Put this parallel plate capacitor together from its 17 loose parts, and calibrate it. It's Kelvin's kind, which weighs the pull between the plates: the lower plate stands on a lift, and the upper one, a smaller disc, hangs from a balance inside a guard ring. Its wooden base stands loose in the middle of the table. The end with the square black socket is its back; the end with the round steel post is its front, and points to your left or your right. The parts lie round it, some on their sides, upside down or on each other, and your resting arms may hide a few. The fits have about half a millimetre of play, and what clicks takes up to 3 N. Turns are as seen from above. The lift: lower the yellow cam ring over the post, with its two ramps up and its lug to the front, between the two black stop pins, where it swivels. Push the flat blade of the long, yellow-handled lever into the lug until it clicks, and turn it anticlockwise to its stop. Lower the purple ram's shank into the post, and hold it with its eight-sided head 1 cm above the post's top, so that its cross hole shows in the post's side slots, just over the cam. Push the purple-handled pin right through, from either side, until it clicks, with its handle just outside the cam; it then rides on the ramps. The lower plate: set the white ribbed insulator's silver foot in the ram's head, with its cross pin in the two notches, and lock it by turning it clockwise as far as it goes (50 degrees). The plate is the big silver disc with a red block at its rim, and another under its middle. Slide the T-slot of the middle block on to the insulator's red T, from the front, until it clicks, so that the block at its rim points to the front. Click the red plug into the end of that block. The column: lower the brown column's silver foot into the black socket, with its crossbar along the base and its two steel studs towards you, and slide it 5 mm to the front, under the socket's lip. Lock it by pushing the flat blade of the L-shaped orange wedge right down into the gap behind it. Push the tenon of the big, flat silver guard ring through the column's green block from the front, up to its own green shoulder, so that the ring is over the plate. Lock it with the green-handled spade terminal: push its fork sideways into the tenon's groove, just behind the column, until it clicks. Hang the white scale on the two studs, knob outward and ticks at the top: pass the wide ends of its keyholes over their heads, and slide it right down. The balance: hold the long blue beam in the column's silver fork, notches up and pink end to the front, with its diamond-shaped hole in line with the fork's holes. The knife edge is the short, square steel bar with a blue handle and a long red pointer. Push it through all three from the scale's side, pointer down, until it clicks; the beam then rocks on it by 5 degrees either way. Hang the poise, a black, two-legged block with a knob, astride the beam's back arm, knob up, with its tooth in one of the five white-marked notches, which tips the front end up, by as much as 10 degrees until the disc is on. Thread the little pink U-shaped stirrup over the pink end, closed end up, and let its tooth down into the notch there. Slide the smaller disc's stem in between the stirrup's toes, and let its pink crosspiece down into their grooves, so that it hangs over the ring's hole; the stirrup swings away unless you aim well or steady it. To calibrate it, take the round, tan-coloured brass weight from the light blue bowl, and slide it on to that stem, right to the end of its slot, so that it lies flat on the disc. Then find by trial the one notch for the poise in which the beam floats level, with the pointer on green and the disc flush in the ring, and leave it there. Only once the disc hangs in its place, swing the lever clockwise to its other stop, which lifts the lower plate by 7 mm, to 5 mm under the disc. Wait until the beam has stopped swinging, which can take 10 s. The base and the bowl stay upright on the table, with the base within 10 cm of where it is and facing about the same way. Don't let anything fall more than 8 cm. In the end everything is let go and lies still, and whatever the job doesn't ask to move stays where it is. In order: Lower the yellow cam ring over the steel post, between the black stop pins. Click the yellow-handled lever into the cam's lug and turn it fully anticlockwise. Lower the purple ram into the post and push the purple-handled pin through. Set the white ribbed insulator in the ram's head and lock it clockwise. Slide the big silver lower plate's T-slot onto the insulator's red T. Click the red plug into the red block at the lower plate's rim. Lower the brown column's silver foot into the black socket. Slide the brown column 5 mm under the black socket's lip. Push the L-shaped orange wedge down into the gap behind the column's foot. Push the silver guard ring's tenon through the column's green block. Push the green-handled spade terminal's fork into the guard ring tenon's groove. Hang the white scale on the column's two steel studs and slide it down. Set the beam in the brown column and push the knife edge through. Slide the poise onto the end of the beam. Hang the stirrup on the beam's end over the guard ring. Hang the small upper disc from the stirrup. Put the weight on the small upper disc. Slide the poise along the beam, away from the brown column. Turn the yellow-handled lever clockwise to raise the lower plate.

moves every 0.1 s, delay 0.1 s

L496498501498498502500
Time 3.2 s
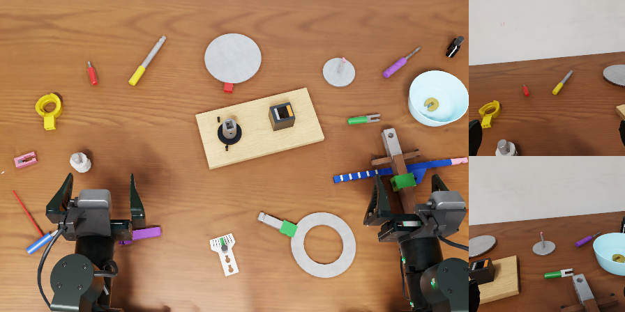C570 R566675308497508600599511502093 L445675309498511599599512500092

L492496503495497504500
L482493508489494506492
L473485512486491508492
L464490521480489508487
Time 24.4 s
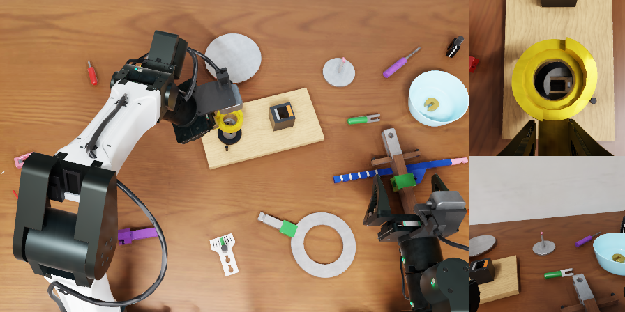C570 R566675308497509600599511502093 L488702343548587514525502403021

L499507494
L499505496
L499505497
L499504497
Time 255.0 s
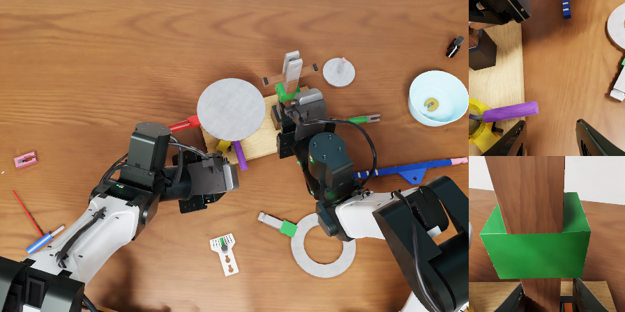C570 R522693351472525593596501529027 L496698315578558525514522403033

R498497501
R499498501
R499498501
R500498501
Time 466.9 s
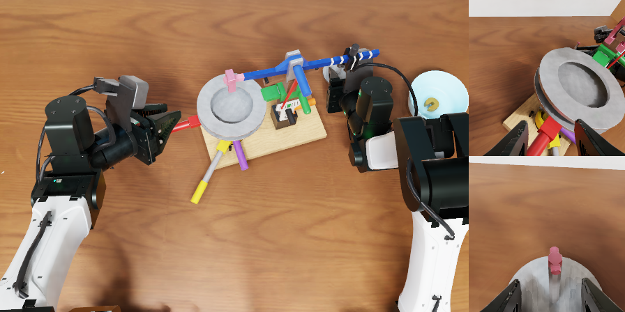C570 R553716382486538592599500515038 L473674337569536563572464441031

R502501500
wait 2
R501500500500500500462
R501500500500500500462
R501500500500500500487
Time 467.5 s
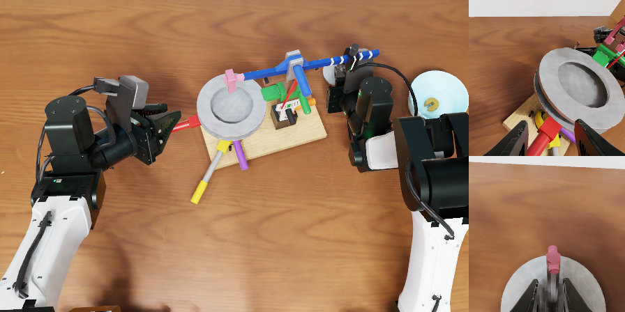C570 R554716382487538592599500514006 L473674337569536563572464441031

R501500500500500500495
R501500500500500500495
R500500500500500500495
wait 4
R502497500
R505494500
R509488497
R512483494501499500495
R520480487
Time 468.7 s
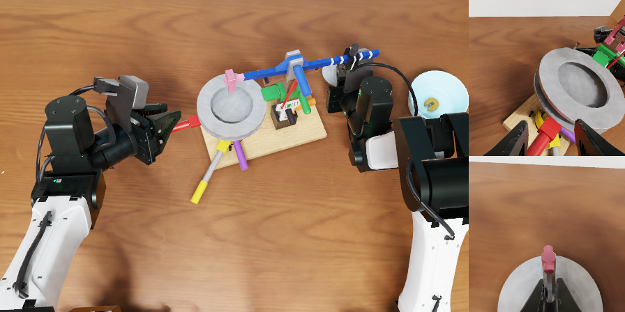C570 R555716381487539591599501514006 L473674337569536563572464441031

R526478480
R524475475503498499495
R520473472504497499495
R516471470505498498495
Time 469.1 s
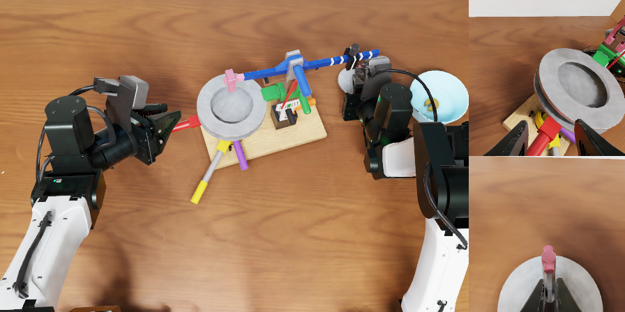C570 R563715374489541590599501512006 L473674337569536563572464441031

R514470468506499497495
R510465466507503494495
R506461464507507491495
R503453457509513486495
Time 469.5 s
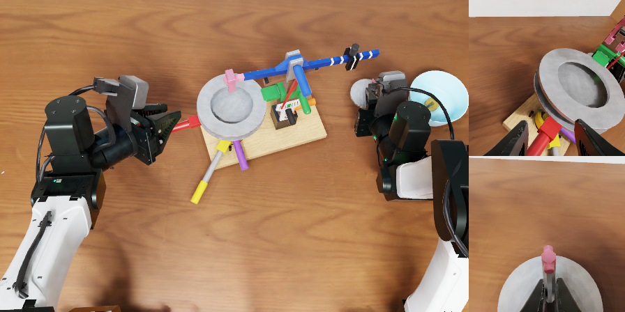C570 R567709362493540592600497509006 L473674337569536563572464441031

R502447451511519482495
R505448437511524481495
R514452427511530481495
R523462419510534484495
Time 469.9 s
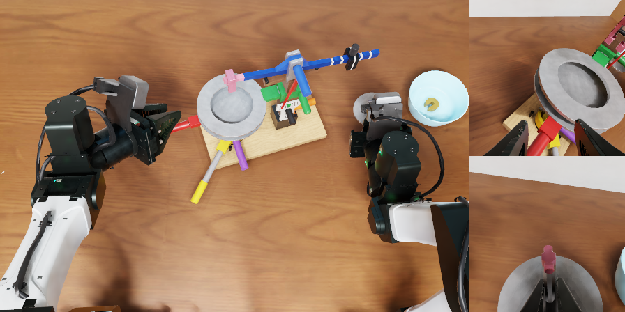C570 R562692341516528595597478490006 L473674337569536563572464441031

R528472416508536487495
R519475431508530493495
R507471448510525498495
R482466473510514505495
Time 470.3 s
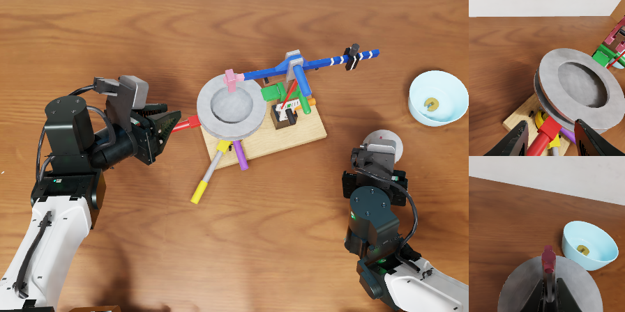C570 R561686323536522591591468472006 L473674337569536563572464441031

R463461491509504510495
R447457509508496516495
R440462516505490517495
R439474517502488516495
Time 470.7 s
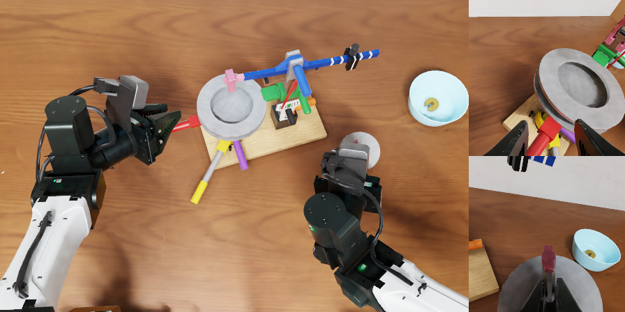C570 R542675324529523593594475477006 L473674337569536563572464441031

R438483516499485514495
R438487513497484513495
R438488511496483513495
R437488509496483513495
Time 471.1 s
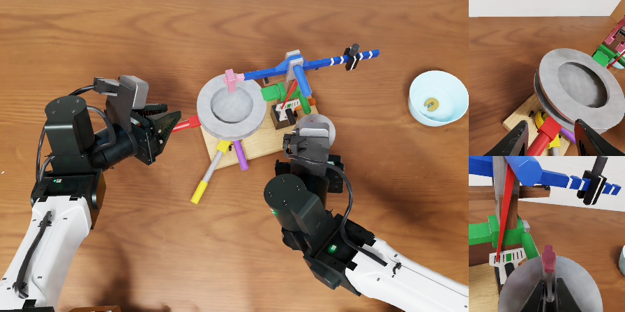C570 R523673329512529595598483493006 L473674337569536563572464441031

R436489507496482513495
R435491504495482512495
R435492501494481511495
R439494501495483510495
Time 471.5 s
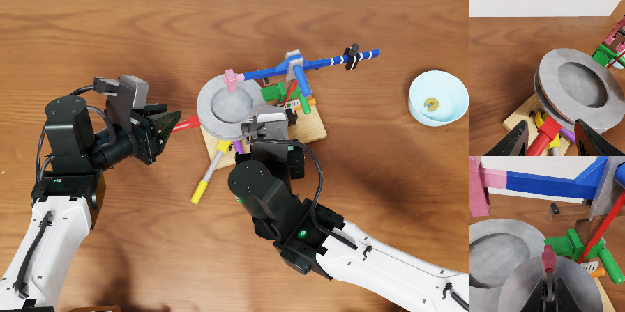C570 R503672332492535593599492511006 L473674337569536563572464441031

R444495503496484510495
R457498509497488507495
R466500516498491506495
R478499522499494505495
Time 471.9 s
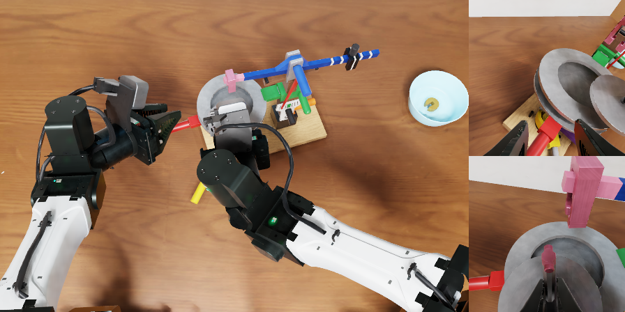C570 R491674334481538590598497522006 L473674337569536563572464441031

R487500525500496503495
R499498525
R504496522502499502495
R506493515502499502495
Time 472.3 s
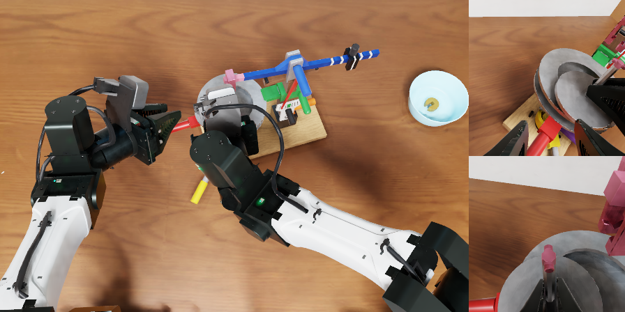C570 R489677341479540589597499523006 L473674337569536563572464441031

R507491511
R504491507
R502491504
R500491502
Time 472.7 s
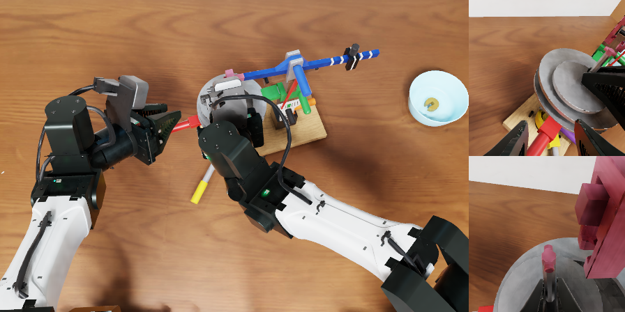C570 R491677343479540589597500523006 L472674337569536563572464441031

R500491502
R501491502
R501491502
R501492502
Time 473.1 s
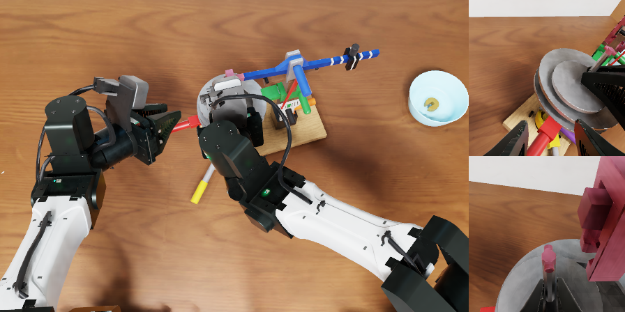C570 R490676344478539589597500523006 L472674337569536563572464441031

R501493501
R501493500
R501494500
R501494500
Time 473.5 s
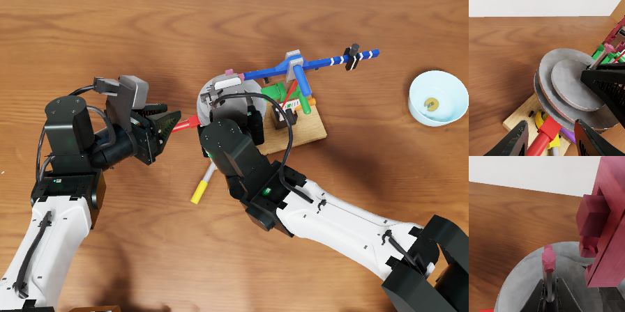C570 R490676344478539589597500524006 L472674337569536563572464441031

R501495500
R501497499
hold
hold
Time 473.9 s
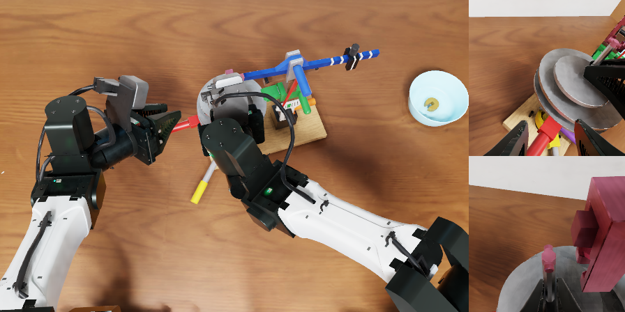C570 R491674344478538590597500524006 L472674337569536563572464441031

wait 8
R502501500500501500495
R503501500
R504501500
R505500501
R505500501
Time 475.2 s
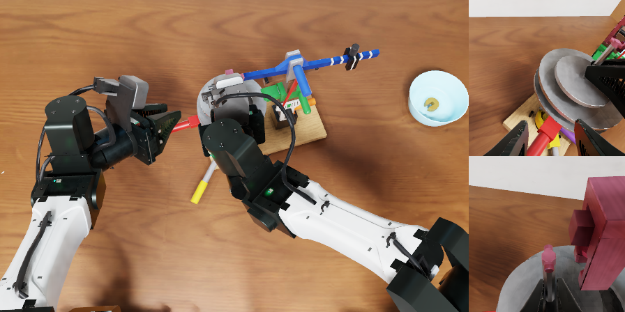C570 R491674344478538590597500524006 L472674337569536563572464441031

R505500502
R504501501
R503501501
R503501501
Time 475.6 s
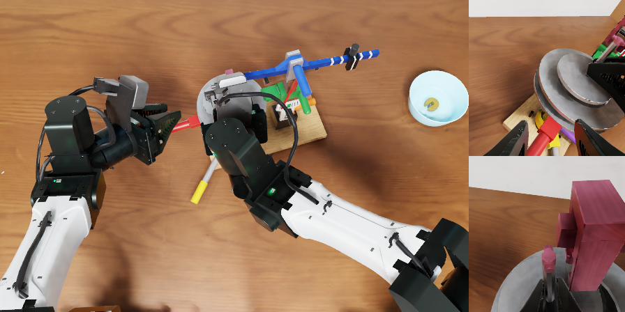C570 R492674344478537590597501523006 L472674337569536563572464441031

R503501501
R503501500
R502501500
hold
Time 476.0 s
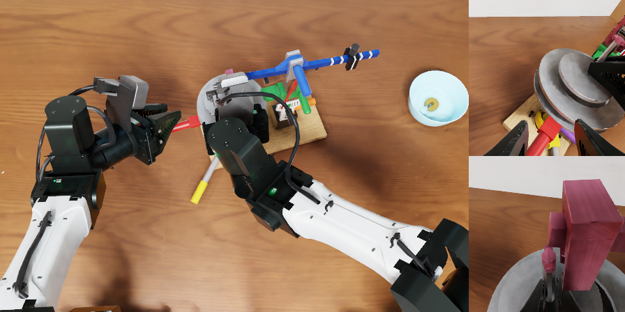C570 R493674344479537590597501523006 L472674337569536563572464441031

R502501501
R502501501
hold
hold
R501500500
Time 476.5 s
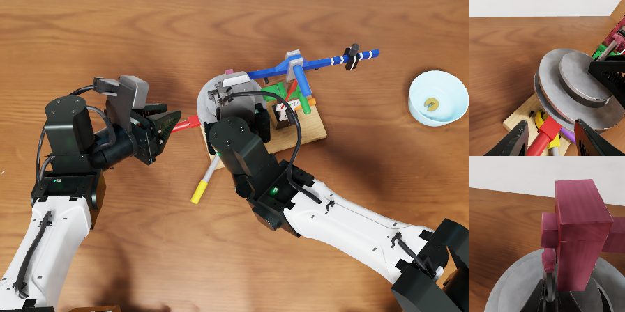C570 R493674345479538590597501523006 L472674337569536563572464441031

R502500500
R503500501
R503501501
R503501501
